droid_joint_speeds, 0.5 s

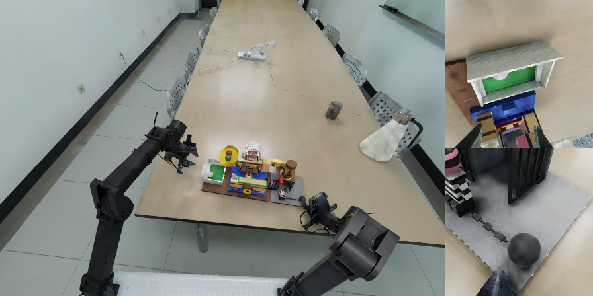R joints -47 102 45 -10 -58 -66, 324 -439 32, 75 43 -50, 51 -86 3, 0. L joints -23 131 133 -66 17 -101, 477 51 144, 25 -43 -87, 92 -18 35, 38. Camera -64 -69 820, 67 0 -74, 2 -100 2

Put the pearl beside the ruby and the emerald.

[0.00, 0.00, 0.00, 0.00, 0.00, 0.00, 1.00, -0.17, 0.15, 0.07, 0.02, -0.15, -0.51, 0.55]
